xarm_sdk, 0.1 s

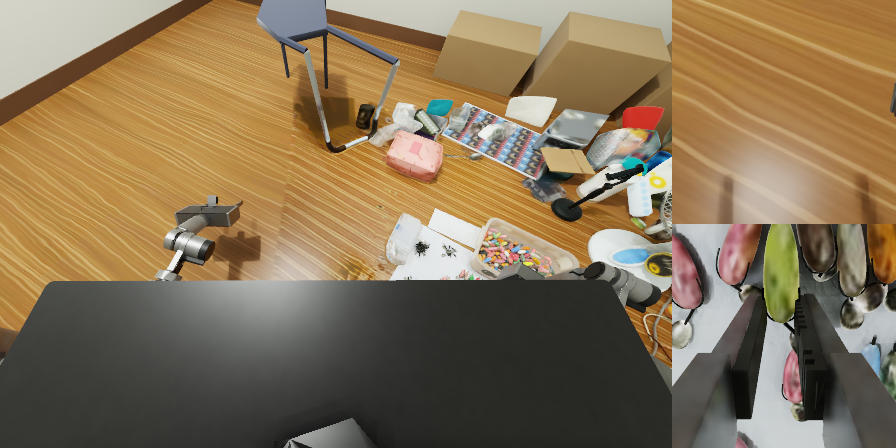R 275 -572 44, 1 0 -100, -66 -75 0, 11. L 601 392 116, 76 0 -65, 0 -100 -1, 92. Base. Camera 144 -1 833, 46 -1 -89, 0 -100 1
right.set_servo_cartesian([275.3, -572.2, 43.7, -179.8, -0.5, -41.5])
right.set_gripper_position(106)
left.set_servo_cartesian([600.9, 392.3, 115.6, -178.9, -49.6, -1.1])
left.set_gripper_position(850)
base.move(0.0, 0.0, 0.0)

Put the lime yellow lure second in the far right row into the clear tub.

right.set_servo_cartesian([273.7, -566.1, 88.5, -179.9, -0.2, -40.8])
right.set_gripper_position(78)
left.set_servo_cartesian([600.9, 392.4, 115.7, -178.9, -49.6, -1.1])
